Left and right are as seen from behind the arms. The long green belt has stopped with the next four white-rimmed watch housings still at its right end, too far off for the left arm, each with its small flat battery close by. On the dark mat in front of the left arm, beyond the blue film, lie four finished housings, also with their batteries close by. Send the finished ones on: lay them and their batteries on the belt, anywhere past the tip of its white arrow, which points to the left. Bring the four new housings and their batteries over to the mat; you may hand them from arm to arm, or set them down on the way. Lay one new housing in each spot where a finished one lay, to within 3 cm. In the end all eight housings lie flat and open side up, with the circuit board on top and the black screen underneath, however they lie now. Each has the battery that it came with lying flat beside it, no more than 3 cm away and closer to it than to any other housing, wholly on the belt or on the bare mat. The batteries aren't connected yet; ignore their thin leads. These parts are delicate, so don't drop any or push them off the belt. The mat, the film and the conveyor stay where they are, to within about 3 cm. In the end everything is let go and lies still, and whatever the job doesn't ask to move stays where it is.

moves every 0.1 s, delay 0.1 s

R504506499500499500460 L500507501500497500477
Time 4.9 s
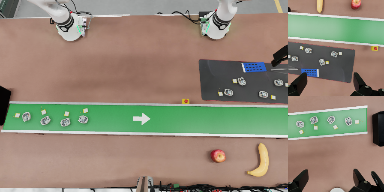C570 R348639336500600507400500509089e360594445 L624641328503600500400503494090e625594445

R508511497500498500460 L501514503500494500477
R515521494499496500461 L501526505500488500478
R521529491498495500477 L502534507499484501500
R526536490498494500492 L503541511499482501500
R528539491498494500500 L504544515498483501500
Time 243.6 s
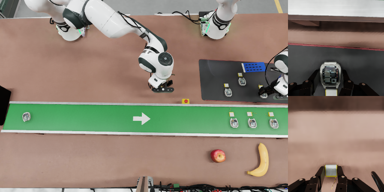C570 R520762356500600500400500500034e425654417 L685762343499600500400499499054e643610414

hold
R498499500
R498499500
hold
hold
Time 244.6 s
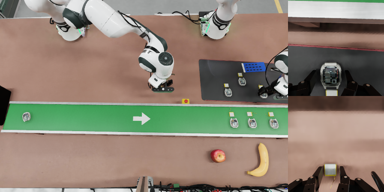C570 R520761357499600500400499499038e425654418 L685761342499600500400499499059e643610415

R500468500 L509466506
R500465501 L522467513501503500491
R499466501 L535471520501504499491
R499474502 L538480522502504499492
R498486503 L542488524502504499500
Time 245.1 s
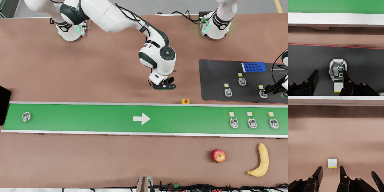C570 R520749356498600500400498499038e424649418 L690753343498600498400498501050e644607419

R498496503 L543493524502505499500
R498502504 L539495521502505499500
R498505504 L542497521502505499500
R499504504 L544499520502505499500
R499504503 L540500518503504499500
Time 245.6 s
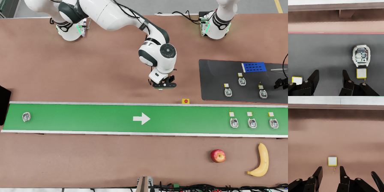C570 R520746356498600499400498499038e423647419 L705750349498600498400498506050e648607422

R500503503 L541503517503504500500
R500501502 L538504515503504500500
L535505513502503500500
L531506511502503499500
R502499500 L522506508502502500500
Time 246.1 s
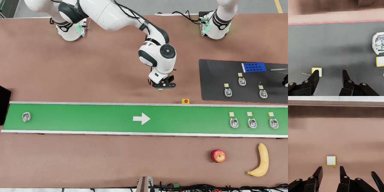C570 R519747357498600500400498499038e423647419 L718749355499600498400499510050e653608422

R502499500 L518505507502502500500
L516504506
L516504506
L515504506
L515504506
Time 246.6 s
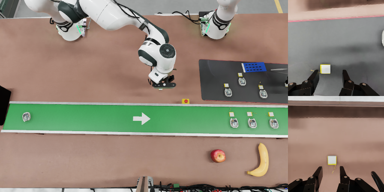C570 R520747357498600500400498499038e423646419 L724750356499600498401499511050e655609422

L514504506502501500500
L514504506
L512504506
L509504505
L507504504
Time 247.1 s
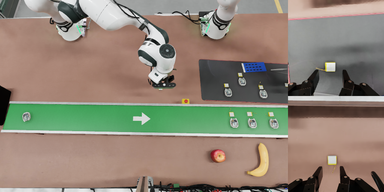C570 R520747357499600500400499499038e423646419 L727750357499600498401499512050e656610422

L505504504
L505504503
L505504503
L503503502
L501502500
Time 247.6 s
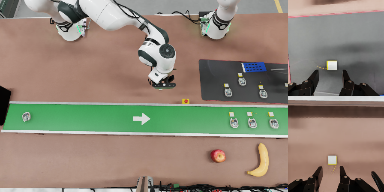C570 R520747357499600500400499499038e423646419 L728751358499600500401499512050e657611421

hold
hold
hold
hold
hold
